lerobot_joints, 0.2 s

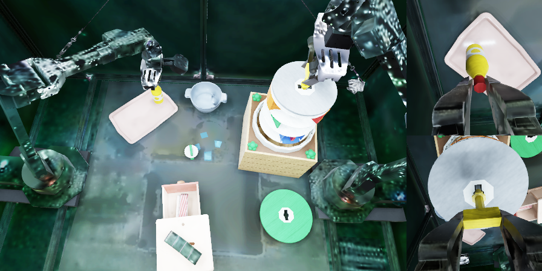R joints -39 -7 -28 2 126 147, 157 -249 422, -1 -1 -100, -100 6 1, 42. L joints 45 19 -4 0 74 43, 311 163 137, 0 1 -100, -100 0 0, 15. Camera -232 -27 927, 41 2 -91, 5 -100 1
{"right_j1.pos": -39.1, "right_j2.pos": -7.5, "right_j3.pos": -28.3, "right_j4.pos": 1.6, "right_j5.pos": 125.6, "right_j6.pos": 147.1, "right_grip.pos": 67, "left_j1.pos": 45.2, "left_j2.pos": 18.5, "left_j3.pos": -3.8, "left_j4.pos": 0.5, "left_j5.pos": 74.4, "left_j6.pos": 43.5, "left_grip.pos": 24}

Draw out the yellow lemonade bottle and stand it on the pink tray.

{"right_j1.pos": -39.1, "right_j2.pos": -7.5, "right_j3.pos": -28.3, "right_j4.pos": 1.6, "right_j5.pos": 125.6, "right_j6.pos": 147.1, "right_grip.pos": 0, "left_j1.pos": 45.7, "left_j2.pos": 19.2, "left_j3.pos": -4.7, "left_j4.pos": 0.1, "left_j5.pos": 75.0, "left_j6.pos": 44.0, "left_grip.pos": 0}
